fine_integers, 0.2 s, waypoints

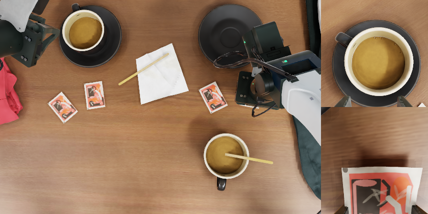R 363 -137 18, 1 0 -100, -14 -99 0, 43. L 466 288 182, 47 -32 -82, -54 -84 2, 33. Camera 265 32 718, 10 7 -99, 1 -100 -6
36255,-13653,1849,31324,-2281,109,4348,46643,28770,18179,27202,-7910,8336,3343

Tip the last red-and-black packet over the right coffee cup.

37091,-14054,1401,31212,-2831,66,2813,46645,28765,18174,27211,-7903,8330,3408
